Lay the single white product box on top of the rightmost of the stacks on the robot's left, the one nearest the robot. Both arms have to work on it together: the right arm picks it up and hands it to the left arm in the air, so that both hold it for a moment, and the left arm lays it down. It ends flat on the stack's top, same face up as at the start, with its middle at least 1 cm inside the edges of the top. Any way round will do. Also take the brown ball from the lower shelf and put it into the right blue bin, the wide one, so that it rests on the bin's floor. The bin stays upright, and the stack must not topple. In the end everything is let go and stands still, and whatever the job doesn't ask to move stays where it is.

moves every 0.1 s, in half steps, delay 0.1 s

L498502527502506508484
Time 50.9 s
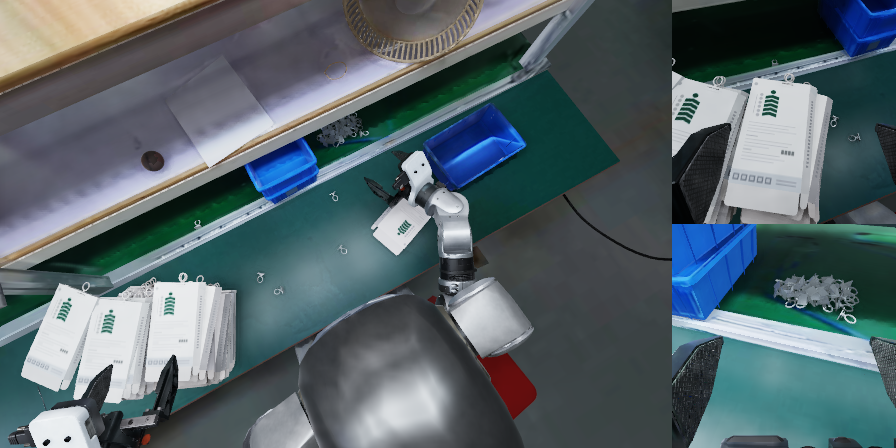C577 R521661320433533566571505570082e554650245 L434617231490560580599495516082e457614173

L497504554504512516484
L498510596508522530490
L497516621507526536500
L499516638510522536500e455494550
L500518641508516530500e456474548
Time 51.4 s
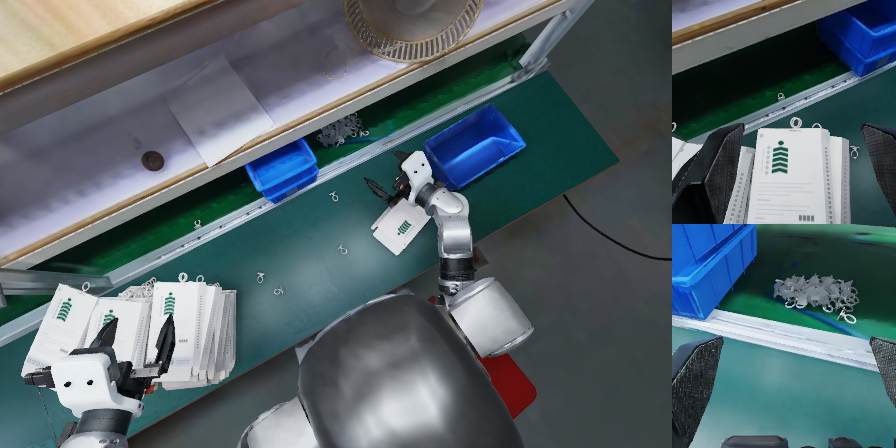C577 R521661320433533566571505570082e554650245 L432617248489552584599513505067e450616181

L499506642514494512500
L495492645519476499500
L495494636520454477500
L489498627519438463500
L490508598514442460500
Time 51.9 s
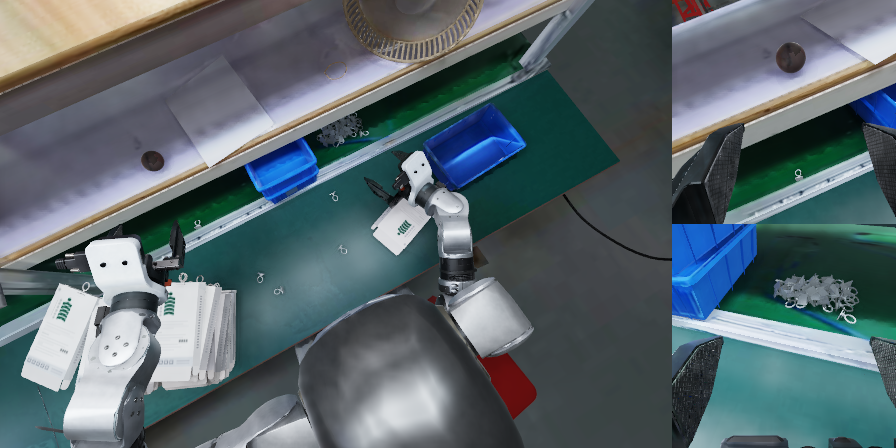C577 R521661320433533566571505570082e554650245 L431612280475536590596518520067e440609197

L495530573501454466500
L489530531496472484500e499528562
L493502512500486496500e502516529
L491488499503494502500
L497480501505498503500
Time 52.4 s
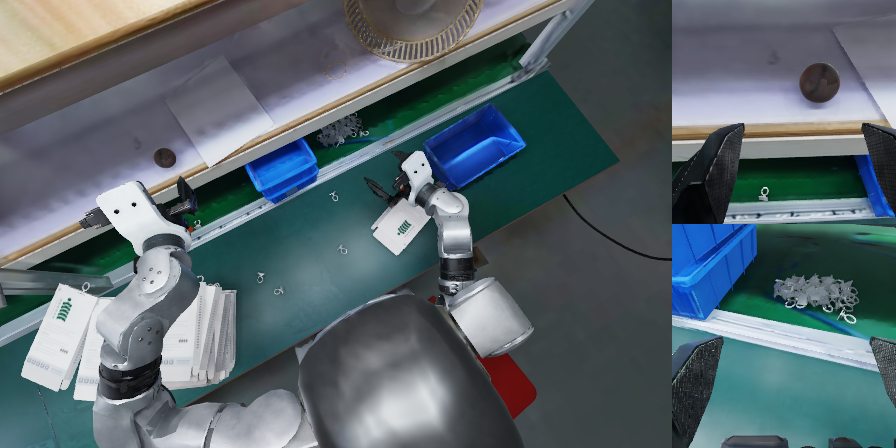C577 R521661320433533566571505570082e554650245 L430617292460542582590500544067e437612214

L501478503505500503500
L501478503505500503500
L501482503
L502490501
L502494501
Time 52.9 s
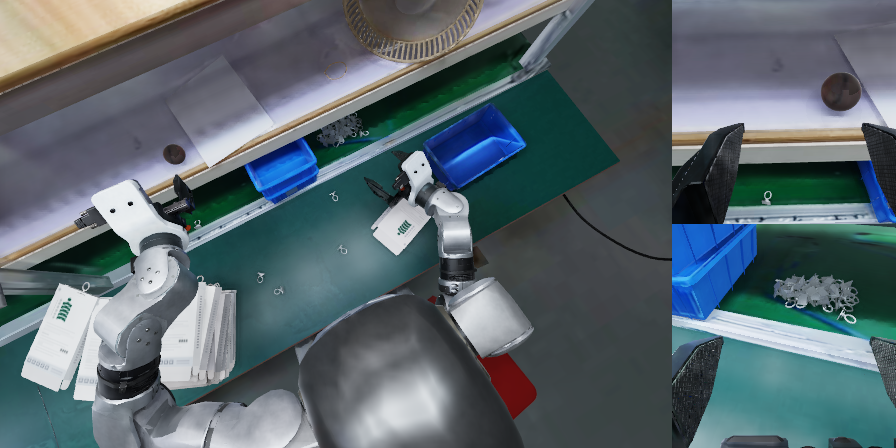C577 R521661320433533566571505570082e554650245 L430615292459540582589501545067e437612215

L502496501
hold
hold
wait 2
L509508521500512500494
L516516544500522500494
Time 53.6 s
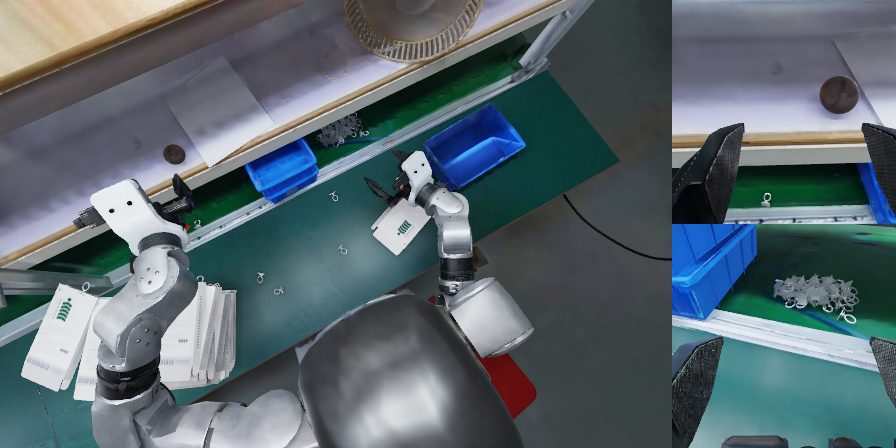C577 R521661320433533566571505570082e554650245 L431615293460539583590500544065e437612216

L514526559499526502500
L506532561498522503500
L494534554496512502500
L487532550496504502500
L482528543
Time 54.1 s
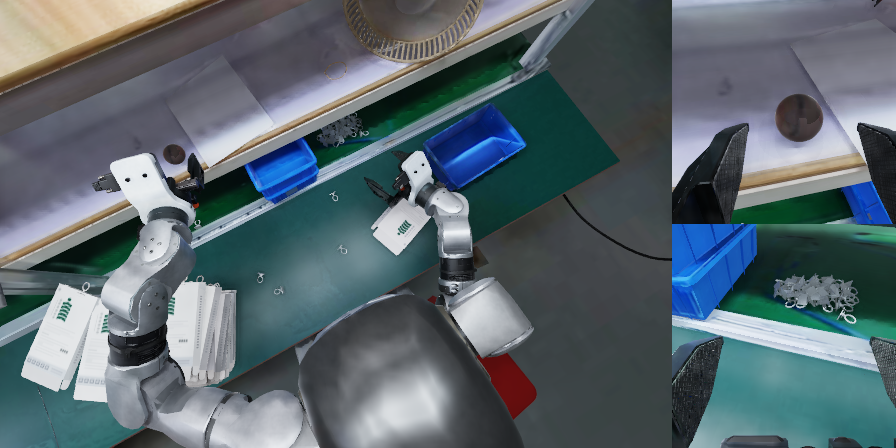C577 R521661320433533566571505570082e554650245 L433620306474539588596499528061e439614223

L480522542
L485514526499498502461
L490508510499498502461
L496502502501500503475
L499498502501502503491
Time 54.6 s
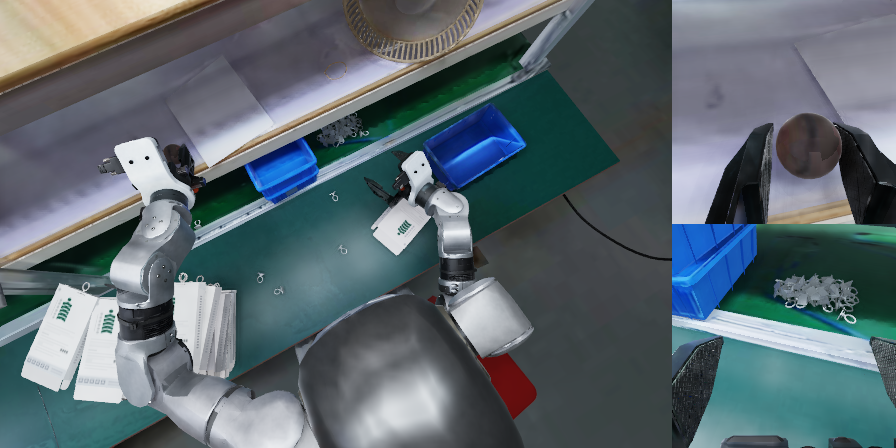C577 R521661320433533566571505570082e554650245 L431623311473540588596499529032e440615228

L500498500501500503491
L500500500499500502491e502508504
hold
hold
hold
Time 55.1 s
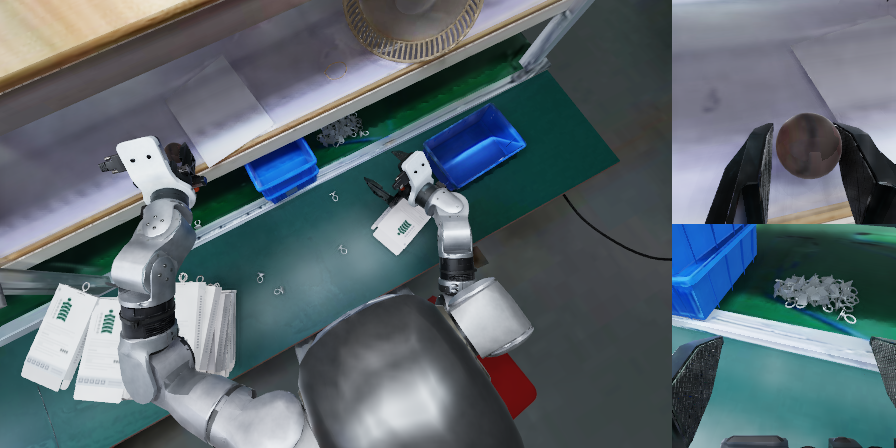C577 R521661320433533566571505570082e554650245 L431623312474539588596500529032e440616228

hold
hold
hold
hold
hold
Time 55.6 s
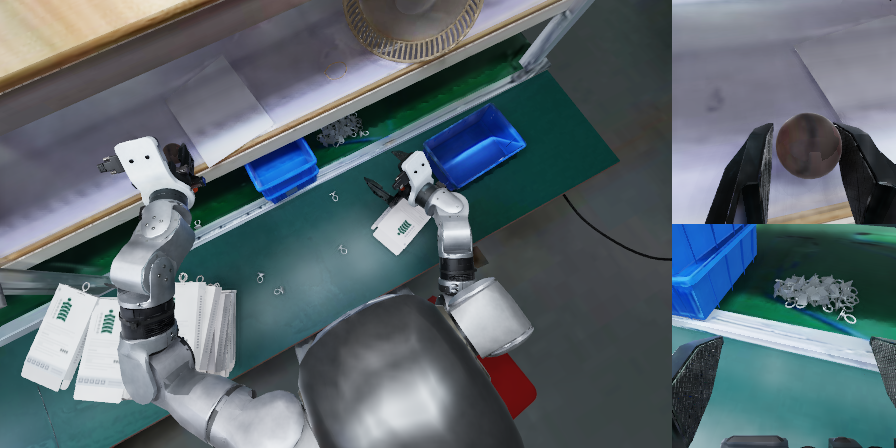C577 R521661320433533566571505570082e555650244 L431623311473540588596500529032e440616228

R486488492514492496475 L509482489
R475476483529484494475 L516462479
R457456471553472489486 L554466459509500501490
R445444464568464486500 L584476447517500503490
R438440460576460484500 L612492442523510504490
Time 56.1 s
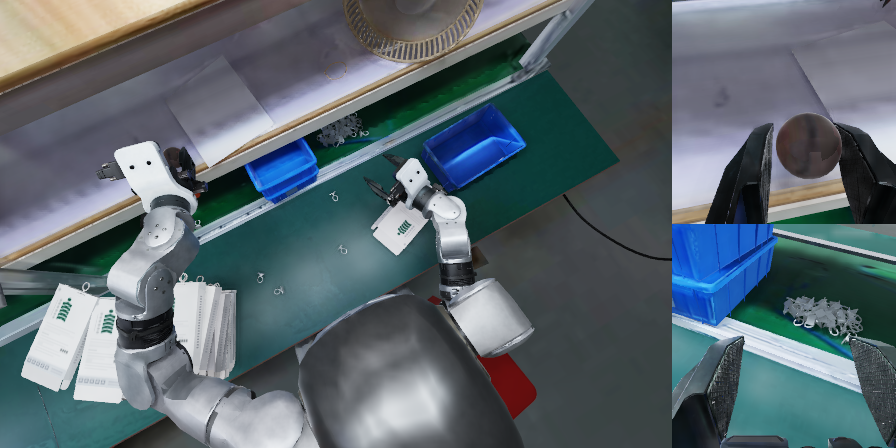C577 R516655316425521563561483577058e556649243 L438620305471537588595501530032e440618225

R436440459579458483500 L619490446528518504490
R440444456580458482500 L617502461530540501490e520562454
R442446457577458482500 L610514473530558501490e522558441
R442446457577458482500 L590516488529568503490
R443446458579458483500 L582516494528570504490
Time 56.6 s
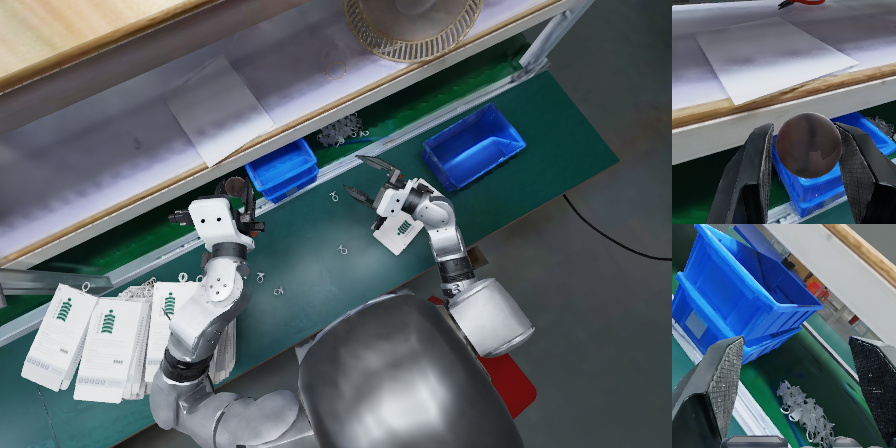C577 R504644309411502545534437570058e558649246 L460623297497522598600497504032e443629215

R444450456577458482500 L562514497521558503490
R445450455576458484500 L548518498515544502490
R445450455575460483500 L529512498509526501490
R444452456574460485500 L514510499503512499490
R456460465558470487500 L508508498
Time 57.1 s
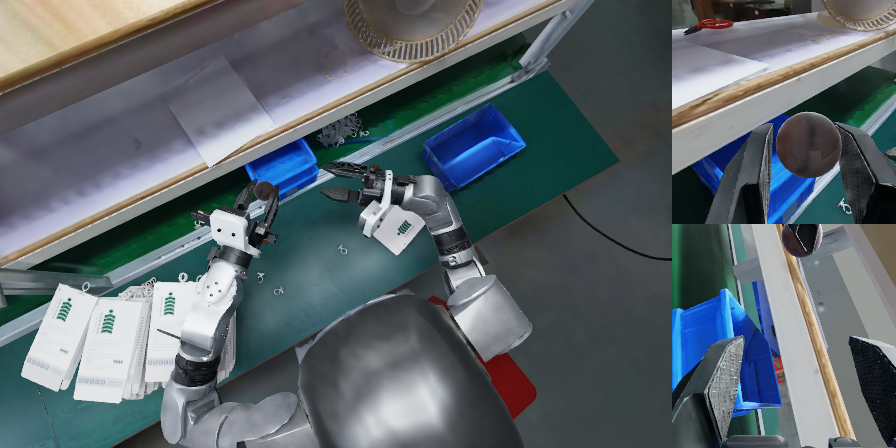C577 R491631300401497512506404527058e558647259 L470625297530508595595500470032e445632210

R465472473545476489500 L505508499
R482484487524488495500 L505506499
R491492495511494497500 L505506499
L504506498
R500498504 L503504499
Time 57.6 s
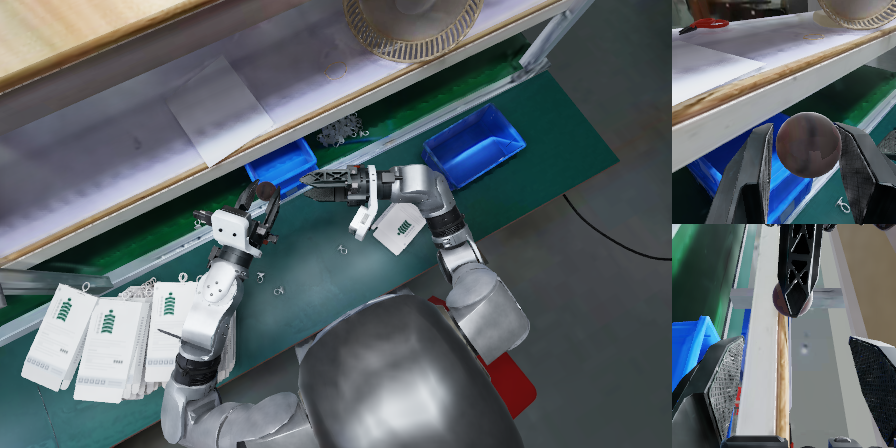C577 R485626295400501497499400503058e555644267 L471625297531509595595500469032e445633210

R501496505
R501496505
R501496505
R502496504
R501496503
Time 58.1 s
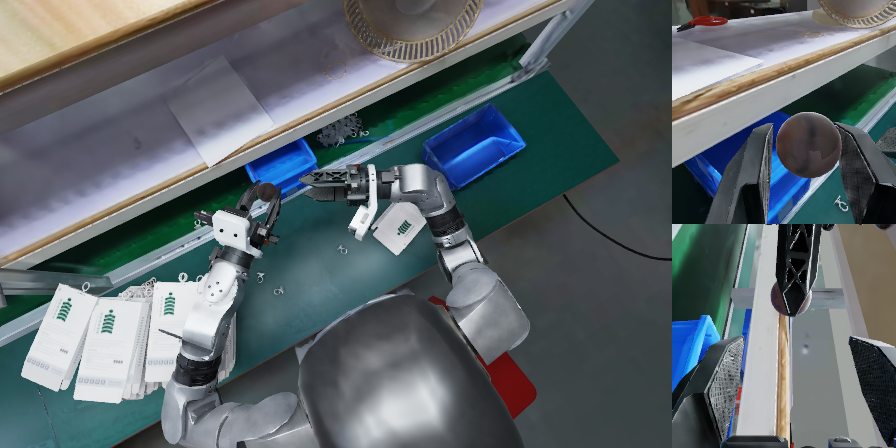C577 R485626295400501497498400502058e555644267 L471626297531509595595499469032e446633210

hold
hold
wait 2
R473504494
R447506488
R429508487
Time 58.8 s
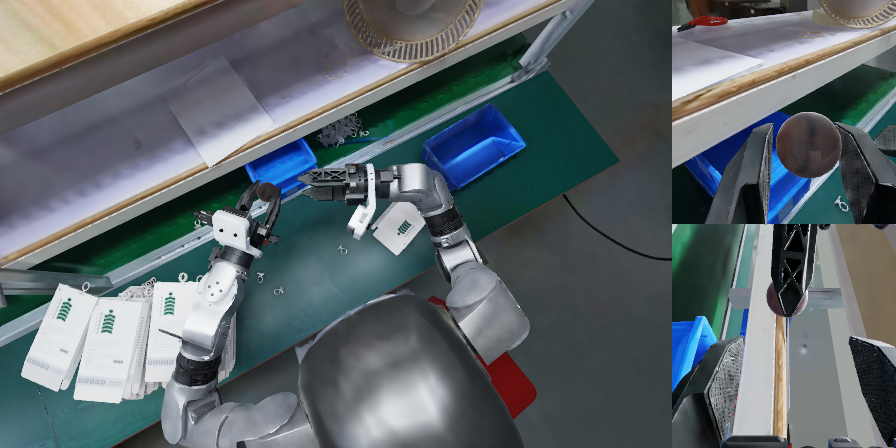C577 R483626295400500497499400503058e554644268 L471626297531509595595499469032e446633210

R429508487
R436510491
R441508494
R463506497501500498464
R481506496501500498463
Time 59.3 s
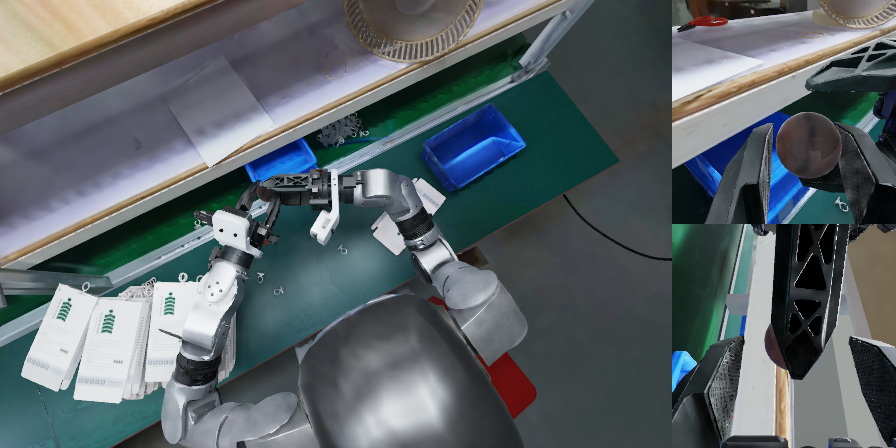C577 R469626293400501497499400502052e544645268 L471626297531509595595499469032e446633210

R493504496500500500477
R496502495501500498486
R496502495501500498486
R496502495501498498486
R496502495
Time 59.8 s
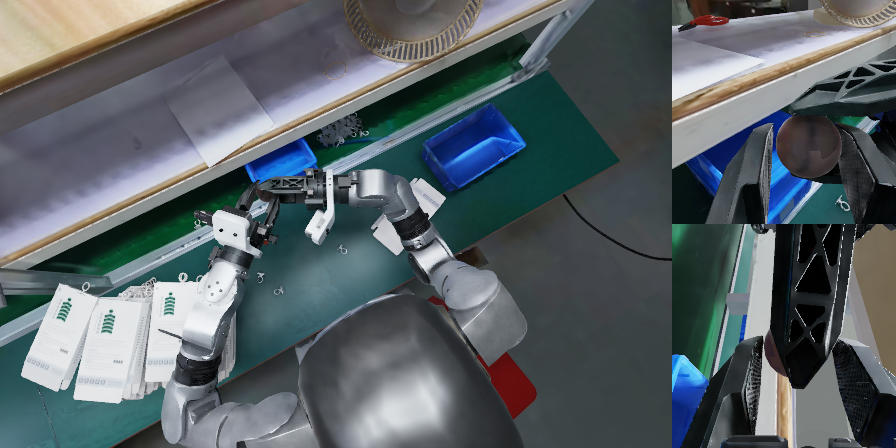C577 R468627294400501498499400503036e543645268 L471626297531509595595500469032e446633210

R497502494
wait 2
L503498499500500500525
L503498499500500500525
L503496499503500499517
hold
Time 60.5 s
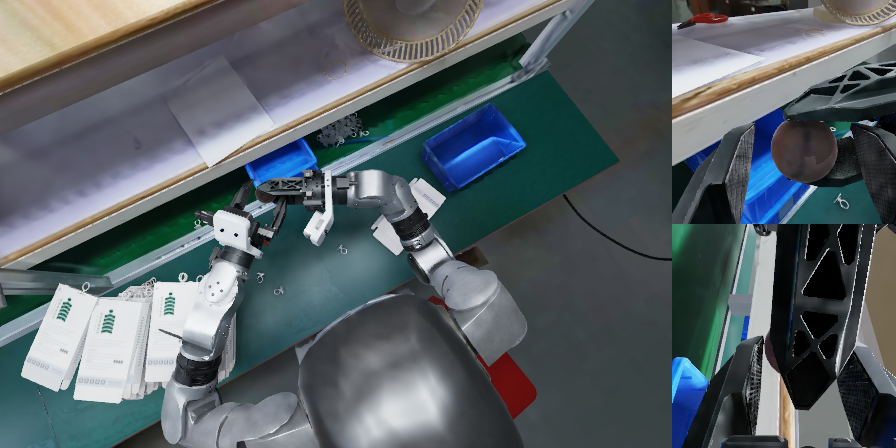C577 R468627293400502498498400502036e542645268 L471626297531510595595500469054e445633210

hold
hold
hold
R525502517 L493498480
R548504532 L485498461
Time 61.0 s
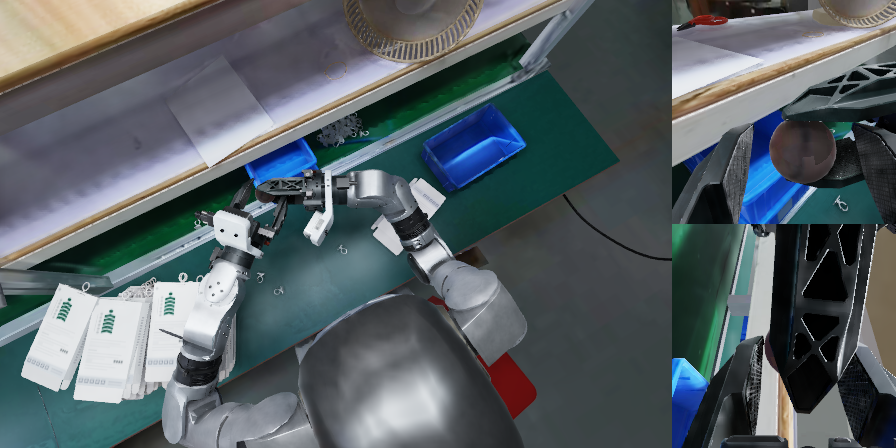C577 R468627293400502497498400502036e544645268 L471626296531509595595499469055e446632208

R580518562492512493490 L479496444501500505485
R600528579486524488490 L479494440503500511485
R608544588480540475490 L482496439512502532491
R608550593478550466490 L483492442520502553500
R609552591476556461490 L483496442526502571500
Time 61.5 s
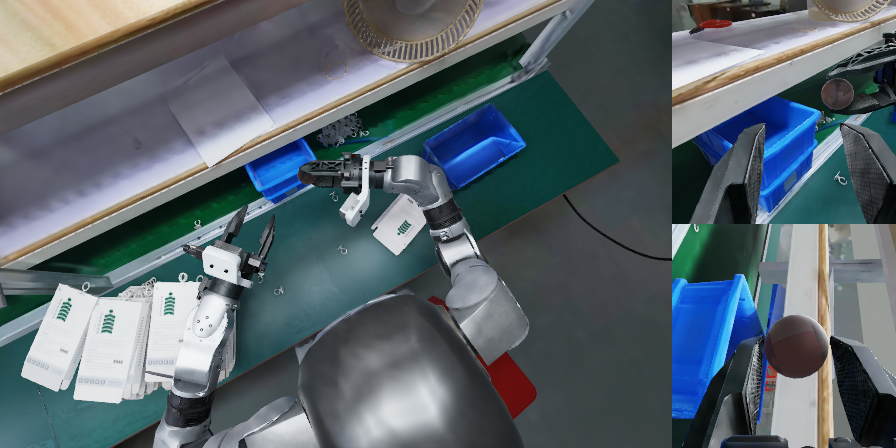C577 R486636306402517510484402510036e555643269 L468626284531508595594509468041e446628195

R615550592475558460490 L485496443529504577500
R625550584474558462490 L485498443530504580500
R631546578474558462490 L484500444530504580500
R641540568473558463490 L483504446528504579500
R645536561474558464490 L483504446528504579500
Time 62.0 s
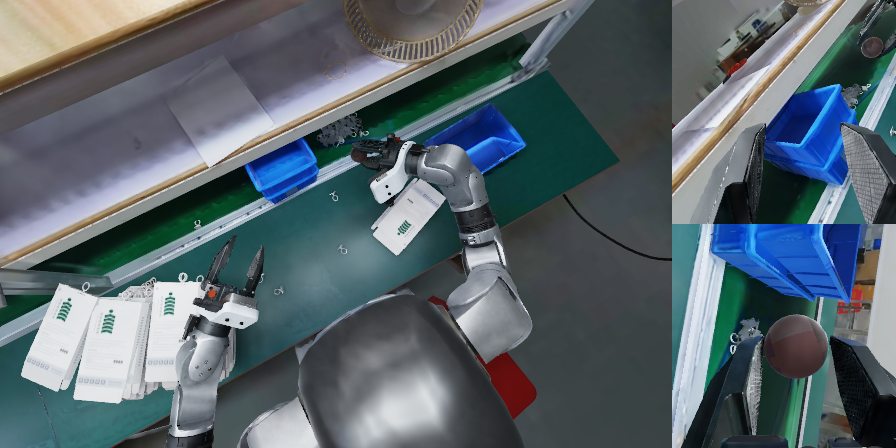C577 R514649323426554540463418543036e566640266 L464625270531502595569568476041e453624181

R653532551473558466490 L484506444526502580500e542510467
R655530548473560466490 L483510442526502580500e544516472
R664524540471564467490 L483510442525502577500
R665518531470566469490 L482514443521502572500
R665512522471568470490 L484512452516500556500
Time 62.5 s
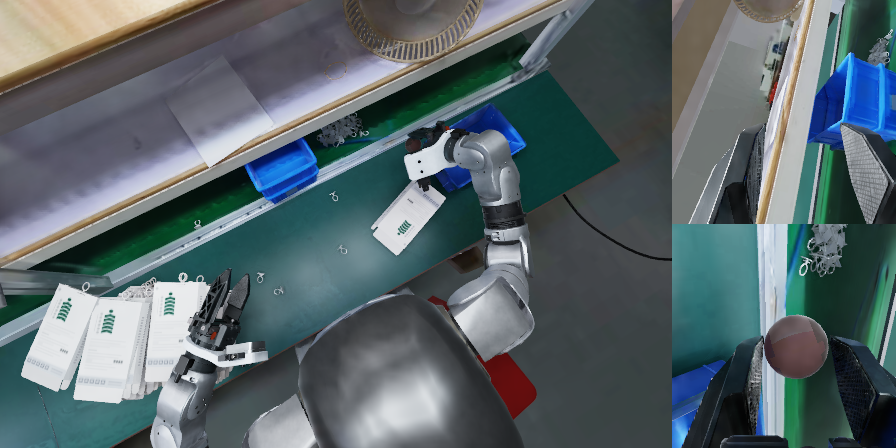C577 R542656330458577548466438571036e573635266 L462624259534498594523597493041e461626176

R662510515470568471490 L484512460511498541500
R628528510474556478490e525460512 L487508479504498521500
R594548508475544483490e514468515 L489506491500496507500
R556564511481530489490 L490504497
R535574511482522494490 L489502498498494496500
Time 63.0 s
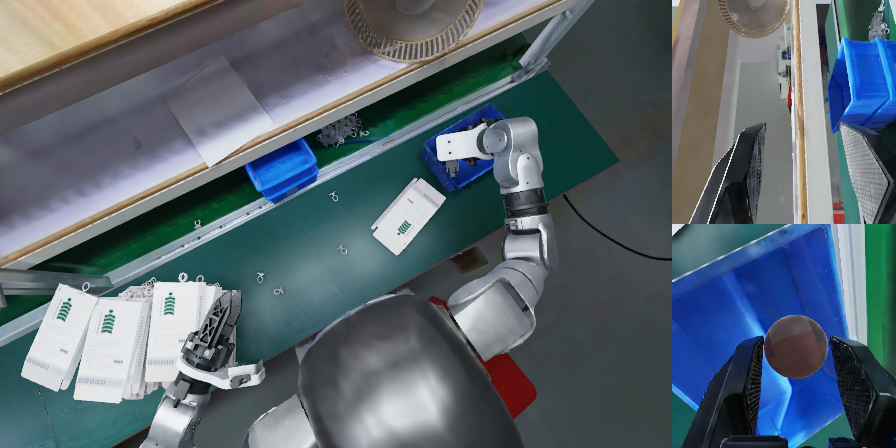C577 R566664332490592538487461591036e577629269 L461625253536500593498600501041e464629175

R529566510485518494490 L491502499498496496500
R528566504485516494490 L491502499498496496500
R526540503492510493490 L491500499
R524516502497508494490 L494500499
R520498505503504495490
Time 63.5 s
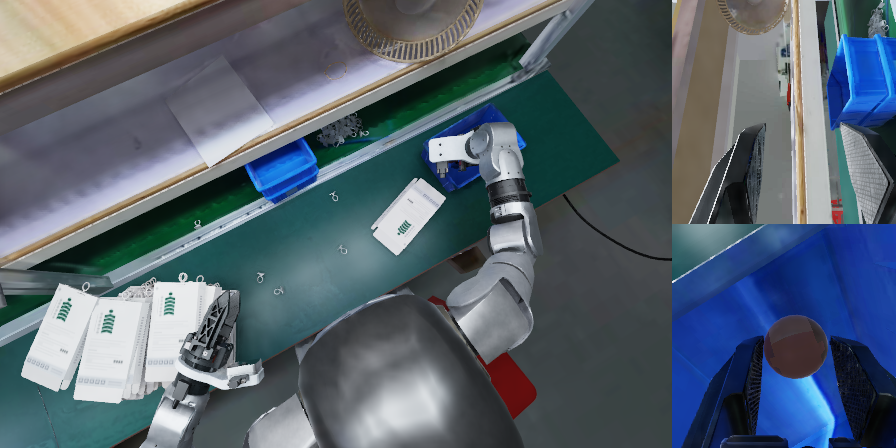C577 R568678332493596527495472596036e572630274 L461625253535500594499600501041e464629175

R517492507505504496490
R517492507505504496490
R517492507504504498490
R515492506504504498490
R511494504
